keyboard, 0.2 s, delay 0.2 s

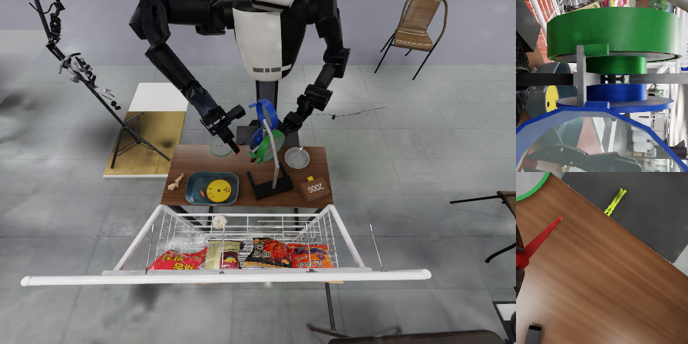R -113 853 562, 28 96 -3, 55 -19 -81, 17. L 78 785 571, -69 14 -71, -72 0 70, 11. Camera 953, 0 89 46, 100 0 0

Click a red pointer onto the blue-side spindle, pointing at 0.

R> d3 r20 w3 e8 l11 x17 L> x11
